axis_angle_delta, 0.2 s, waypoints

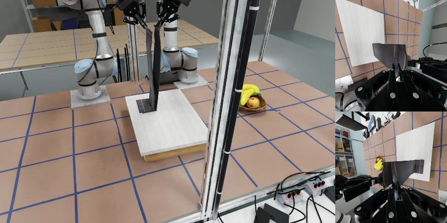R 370 -53 542, 3 57 -82, -5 -82 -57, 12. L 376 23 542, -3 -57 -82, -4 -82 57, 12. Camera 1498 -334 815, -78 28 -55, 34 94 0

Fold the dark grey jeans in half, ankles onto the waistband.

right position: 0.2 2.3 -0.7; rotation: 0.20 0.95 -0.24 0.1; gripper: 0.0
left position: 0.1 2.3 -0.6; rotation: -0.41 -0.80 0.45 0.1; gripper: 0.0
